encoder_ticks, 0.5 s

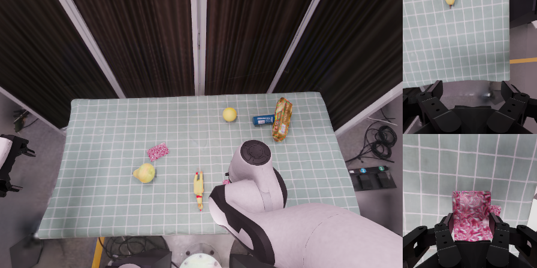R joints 2 -3 21 -158 5 152 52, 353 -101 89, -4 0 -100, -98 -20 4, 51. L joints 12 -31 24 -144 13 115 74, 310 498 308, 1 1 -100, -100 2 -1, 85. Camera 193 8 889, 41 3 -91, 7 -100 0
2072,2011,2288,254,2103,3781,2640,51,2186,1701,2318,414,2198,3360,2885,85

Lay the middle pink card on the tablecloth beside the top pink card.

2003,2007,2237,111,2094,3945,2602,38,2186,1701,2318,414,2198,3360,2885,85
